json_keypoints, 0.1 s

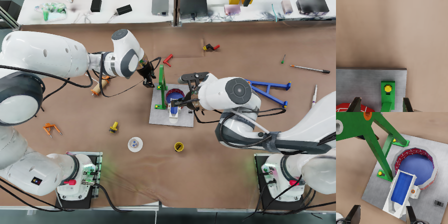R 271 -11 240, 28 38 -88, 29 -91 -30, 58. L 465 130 93, -5 -26 -97, 100 -9 -3, 52. Camera -10 28 930, 33 2 -94, 0 -100 -3
{"right": {"points": [237.1, -57.3, 346.0, 259.5, 24.1, 252.2, 282.0, -47.0, 228.5]}, "left": {"points": [471.0, 160.6, 208.6, 500.6, 126.8, 91.6, 428.7, 133.1, 93.9]}}

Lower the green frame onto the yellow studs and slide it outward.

{"right": {"points": [237.0, -57.4, 346.1, 259.3, 24.2, 252.3, 282.0, -47.5, 228.4]}, "left": {"points": [472.3, 156.3, 210.8, 504.3, 122.4, 94.6, 433.0, 128.4, 95.2]}}
